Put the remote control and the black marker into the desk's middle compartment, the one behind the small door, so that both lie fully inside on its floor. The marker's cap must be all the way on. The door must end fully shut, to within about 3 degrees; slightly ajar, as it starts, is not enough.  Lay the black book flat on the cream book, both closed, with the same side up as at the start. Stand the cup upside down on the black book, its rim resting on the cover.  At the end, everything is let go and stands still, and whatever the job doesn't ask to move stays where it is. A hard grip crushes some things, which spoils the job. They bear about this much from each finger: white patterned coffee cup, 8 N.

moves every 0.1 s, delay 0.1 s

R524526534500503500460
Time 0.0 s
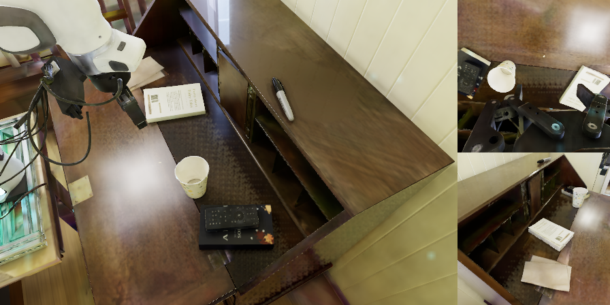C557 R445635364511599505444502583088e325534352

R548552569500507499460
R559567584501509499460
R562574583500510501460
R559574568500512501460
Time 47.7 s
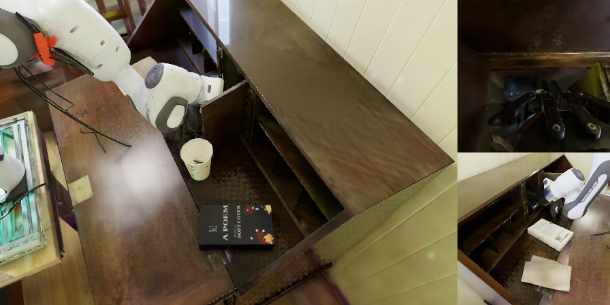C557 R511690423567567533456499590010e397579378

R500503499
R500503500
hold
hold
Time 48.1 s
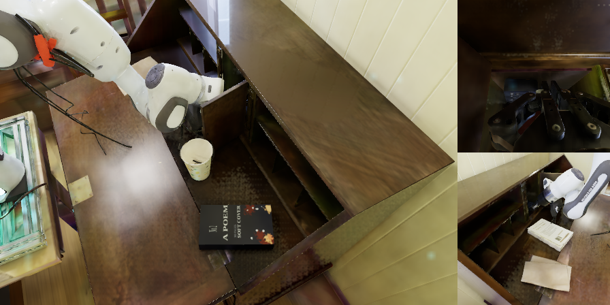C557 R511690423566568533456500590010e397579377

hold
hold
hold
hold
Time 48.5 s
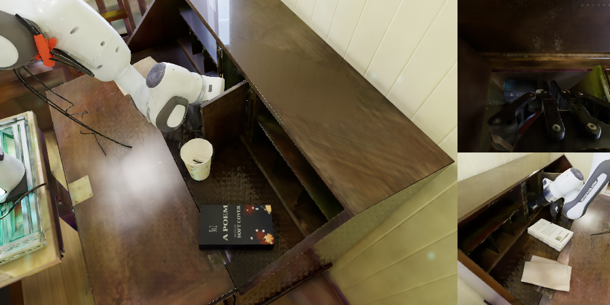C557 R511690423566568532456500590010e397579377

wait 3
R499499500500500500514
R499499500500500500510
R499499500500500500510
hold
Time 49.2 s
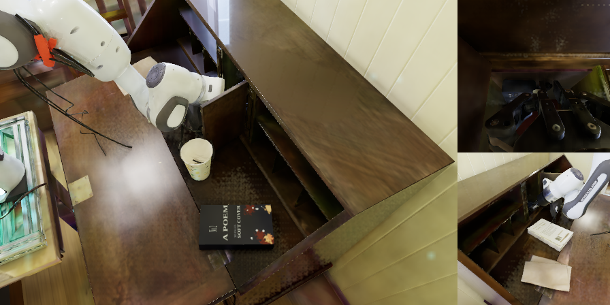C557 R511690423566568532456500590020e397579377

hold
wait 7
R491495496
R482490492
R474486488
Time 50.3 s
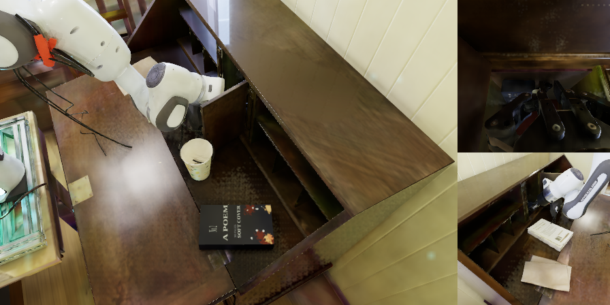C557 R511690422566568532456500590020e397578377

R468483486
R464482486
R461481486
R467484489e483472495
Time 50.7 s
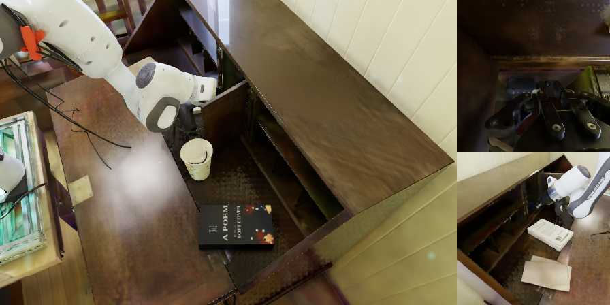C557 R505687419566568532456500590020e394573376

R473487492e486478494
R481491495
R487493498
R491495499
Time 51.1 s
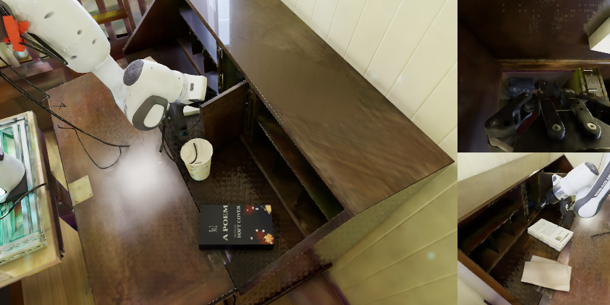C557 R499684417566569531456501590020e391568376

R494496499
R495496499
R496496499
R496497499
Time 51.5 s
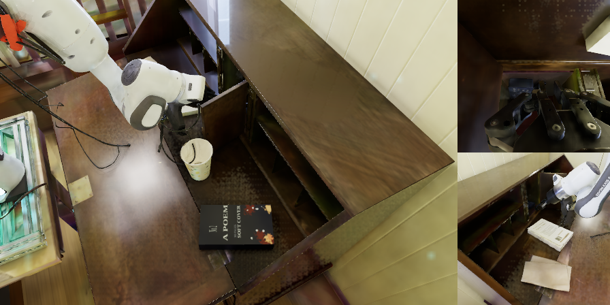C557 R498684417566569532456501590020e390567376

R497498500
R498498500
hold
hold
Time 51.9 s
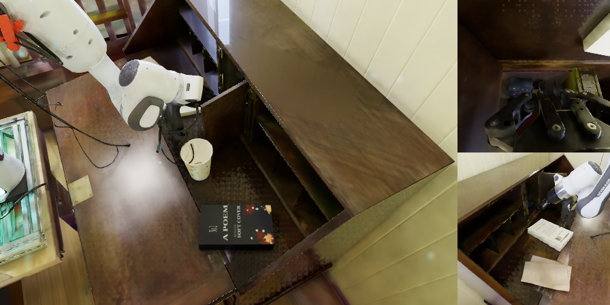C557 R497683417566568532456500590020e390567375

hold
hold
hold
R485487490497504507480
R470473480494509513480
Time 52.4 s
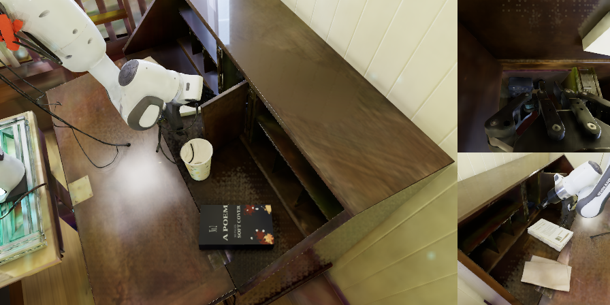C557 R497683416566568532456500590019e388565375

R462466475492511516483
R458460475492512516492
R457463477494511515500
R458469477494511514500
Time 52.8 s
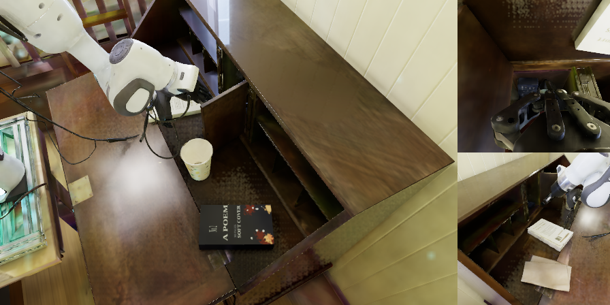C557 R490675411559577522463502593000e379555373

R463476475495510513500
R468480475496509511500
R473482475498507509500
R476484474498506508500
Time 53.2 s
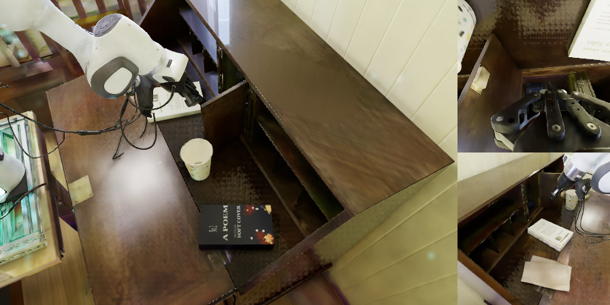C557 R480667404552585514470503595000e366545369

R480487472499504506500
R483488471499503505500
R485490472500502504500
R487491472500501503500
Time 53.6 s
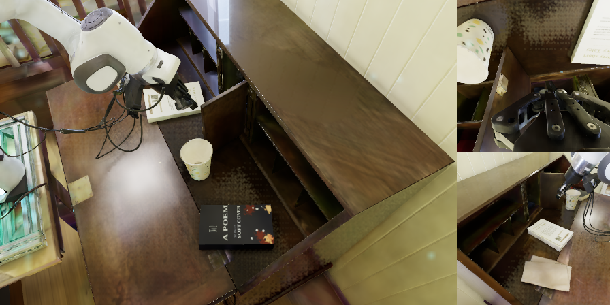C557 R475664397548587512474501597000e359541365

R490490470
R493488468499500503500
R500483459498499503500
R506478451497499504500
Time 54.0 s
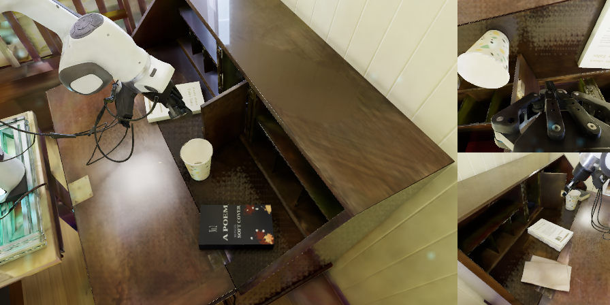C557 R472662388546588512474501597000e354539363

R516472440496498504500
R524467433495497505500
R534464434495496506500
R540464438496495506500
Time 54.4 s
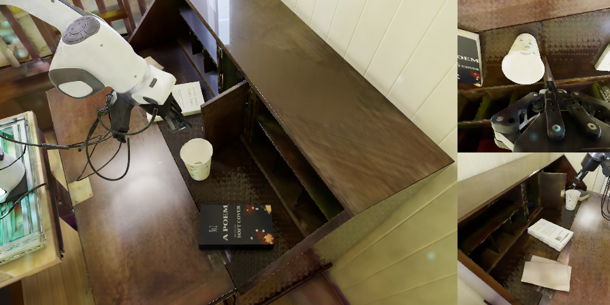C557 R474656370542590508472505596000e350538361

R545471471498492507500
R548479502500489507500
R546490542503486508500
R544500567505485508500
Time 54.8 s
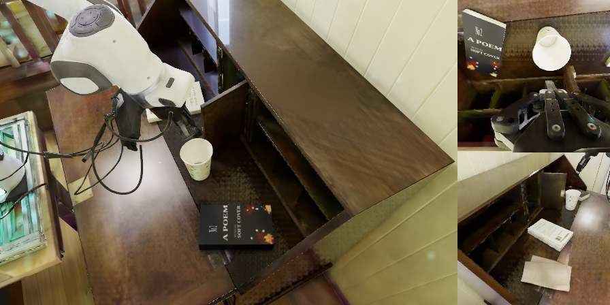C557 R482646361536593509464505593000e352538359

R523505570504490506500
R504506564503496504500
R488505554501502502500
R480502549500506501500
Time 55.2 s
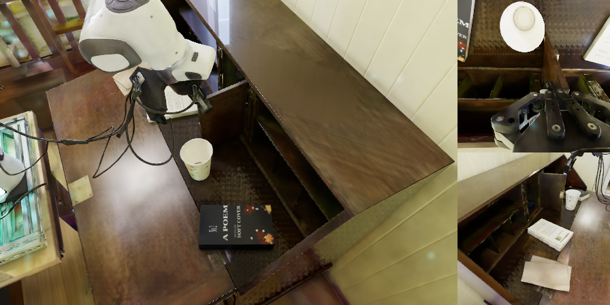C557 R486646381530594517453500588000e358540361

R483500548500508499500
R488499549499509497500
R499500550501509494500
R508503551502509491500
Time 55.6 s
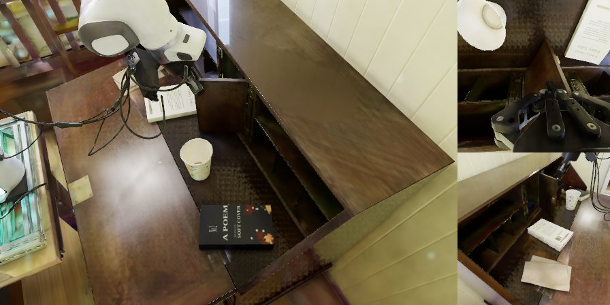C557 R481647398531594517457498590000e356540364

R518506550503508490500
R527509549503508489500
R536511545504507490500
R542512541504507491500
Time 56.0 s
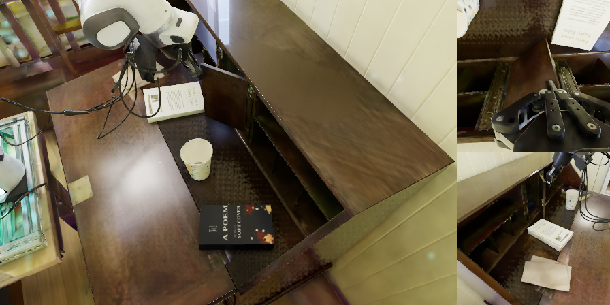C557 R482648413540590517462500593000e358541367

R545510531503506492500
R545508524502505494500
R541506517502504495500
R537505513501503496500
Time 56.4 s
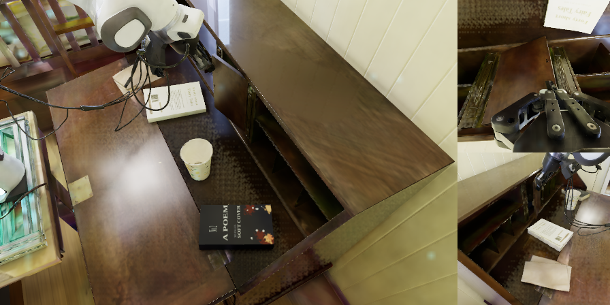C557 R489650422547587518465500594000e364544370

R533503510501503497500
R530503509500503497500
R528503508500502498500
R526503508500502498500
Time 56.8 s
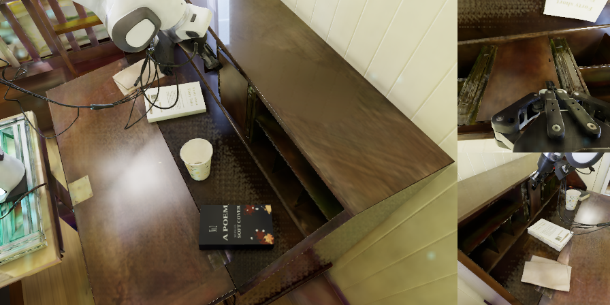C557 R494650424548586518466499594000e368546371

R520504505
R516504503
R493504482500507500500
R473504462501512501500
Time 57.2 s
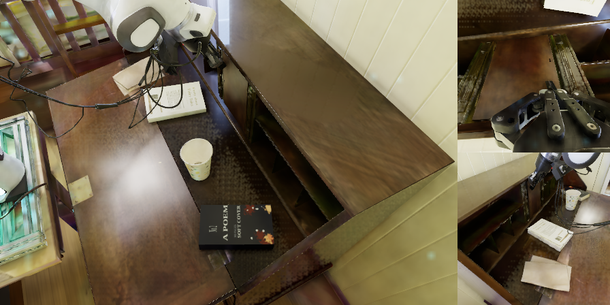C557 R496650425549585518467499594000e369547371

R478503442502522504500
R488500430503530506500
R503496425504536507540
R513497424504539509540
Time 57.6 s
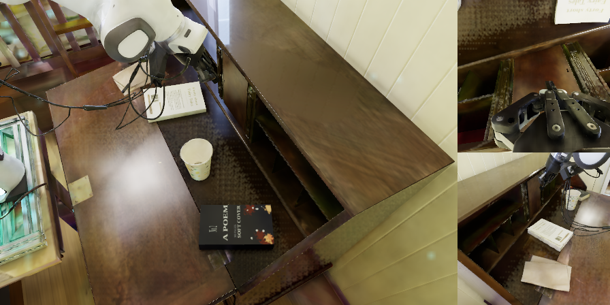C557 R492653410548587511486494599002e365545369

R516500427503540509540
R519501431503539509540
R520504436503539509540
R522509438503539508535
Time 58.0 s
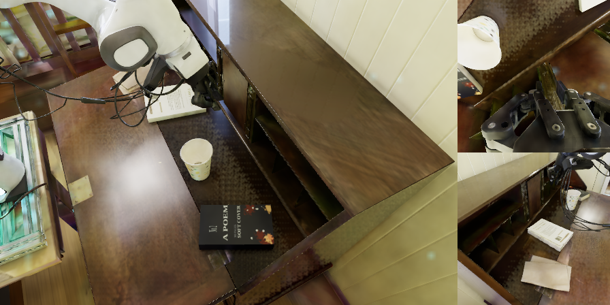C557 R493652387541591499525490596034e365544367

R524516441502539508526
R525523443502539507518
R526529446502540507509e540528512
R526533449501540507500e544532513
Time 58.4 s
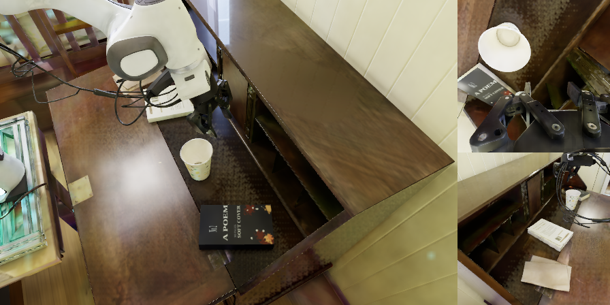C557 R496655368531594489559490580064e369546366

R526537452500540506500
R527539455499540506500
R526543456499540506500
R526546456498540505500
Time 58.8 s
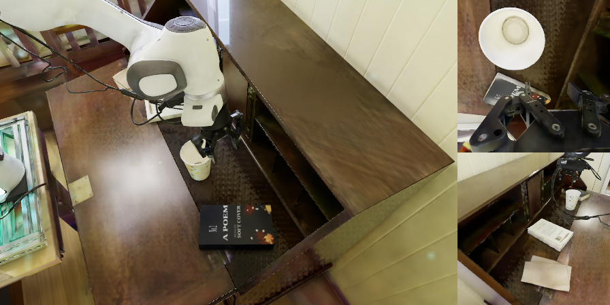C557 R498665353518597482586493551064e378553367

R527548456498540505500
R526549456498540505500
R525539464497531504500
R523528473497523503500
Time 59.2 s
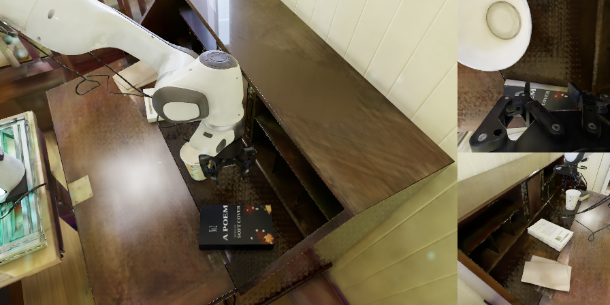C557 R500678341505598479599498516064e389564367

R519516486497514502500
R516507494497508501500
R512502498497505500500
R510500498497504500500
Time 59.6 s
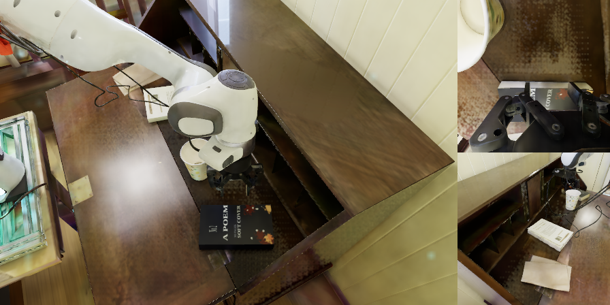C557 R503683336501598478600500504064e394571366

R508501498497504501500
R507502498497503501500
R508502498497502500500
R507501498
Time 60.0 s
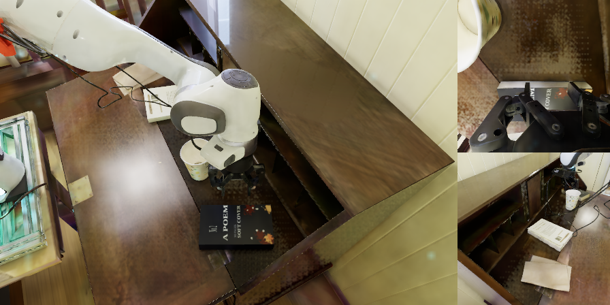C557 R504683336500597477600501501064e395573367

R505500499
R502499499
R501498499
R499498499
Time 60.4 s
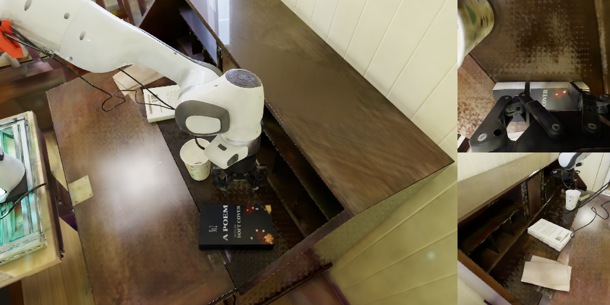C557 R506684336500597476600500500064e396575367

R498498499
R498499500
R498499500
R498499500
R498499500
R498499500
R498499500
R495520499502500501500
R492540498
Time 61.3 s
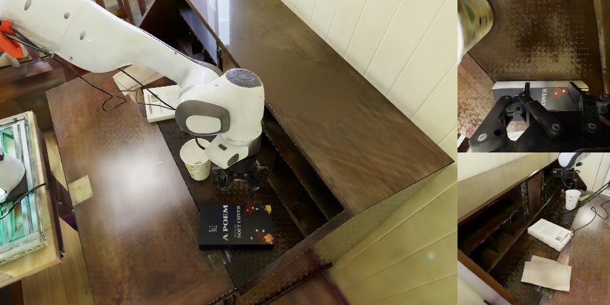C557 R506684336500597475600500500064e397575367

R493543494503499500500
R498539490503498499500
R501525483502494498500
R502513477502489497500
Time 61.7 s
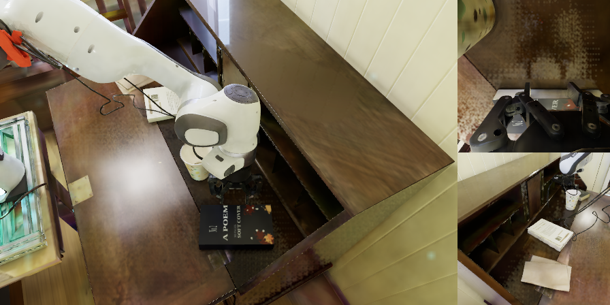C557 R503694333497597476600503500064e398577367

R500504474503483497500
R497501472503478498500
R495499473502476498500
R494497474501476498500
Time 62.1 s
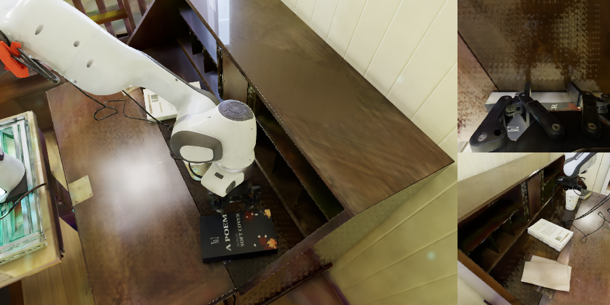C557 R503696325501597476599503515064e398578363

R495496477498477497500
R496496478496478496500
R498498480494481495500
R500499481492483495500
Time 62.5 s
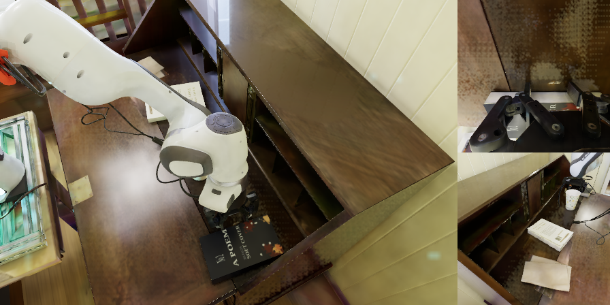C557 R503696317508596474593502535064e397576359

R503500482492489494500
R506500482492494494500
R505500486495497496500
R505500489497499497500
